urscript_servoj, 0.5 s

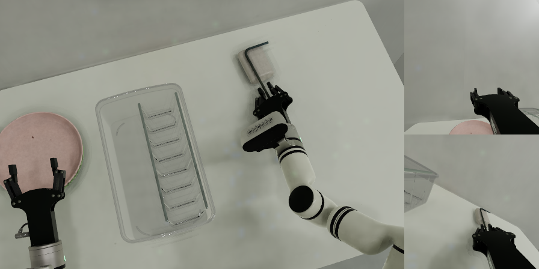R joints 19 118 55 43 -79 -35 -83, 517 -274 35, 91 -15 -39, 6 -87 49, 18. L joints -19 -118 -17 -19 102 88 0, 446 233 199, 94 -16 29, -17 -99 2, 67. Camera 116 27 1022, 33 -12 -94, -33 -94 0
servoj([0.3333, 2.0658, 0.9561, 0.7583, -1.3860, -0.6063, -1.4545]) # right
rq_move(186) # right
servoj([-0.3392, -2.0674, -0.2966, -0.3248, 1.7782, 1.5410, -0.0013]) # left
rq_move(0) # left

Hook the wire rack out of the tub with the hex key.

servoj([0.3226, 2.0648, 0.9668, 0.7903, -1.3644, -0.6026, -1.5072]) # right
rq_move(255) # right
